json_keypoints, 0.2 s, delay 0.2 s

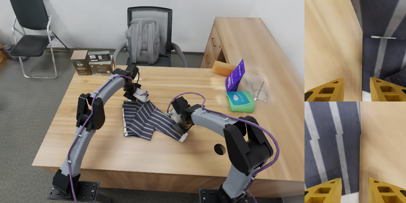R 326 -160 30, 24 1 -97, 71 -68 17, 25. L 515 100 32, 17 -28 -95, -84 46 -28, 25. Camera -72 -22 818, 58 3 -81, 6 -100 0
{"right": {"points": [297.4, -160.3, 146.1, 310.2, -144.4, 25.7, 342.4, -174.8, 33.5]}, "left": {"points": [494.8, 133.2, 146.0, 495.8, 110.4, 26.1, 533.8, 89.9, 38.8]}}

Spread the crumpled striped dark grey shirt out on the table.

{"right": {"points": [295.7, -169.4, 138.1, 309.3, -154.2, 17.8, 340.1, -184.5, 25.4]}, "left": {"points": [493.4, 130.4, 137.3, 493.9, 108.2, 17.3, 531.6, 88.0, 29.4]}}
